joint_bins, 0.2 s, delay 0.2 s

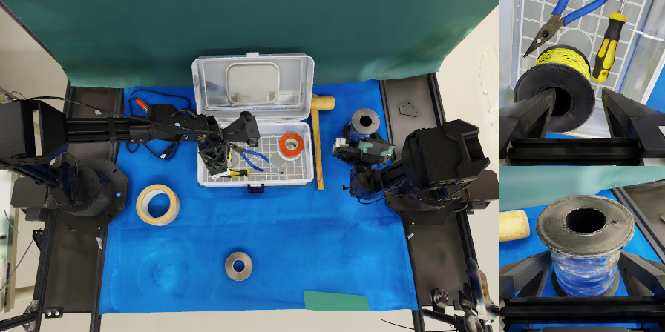R joints 6 25 63 107 -75 -3, 177 -313 45, 95 -19 -26, -19 -98 0, 63. L joints 14 7 22 -1 55 0, 89 96 95, 2 -11 -99, -97 -23 1, 42. Camera -164 13 890, 27 0 -96, -1 -100 -1

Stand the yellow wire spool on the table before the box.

128 129 128 127 128 128 255 128 129 128 128 128 128 169
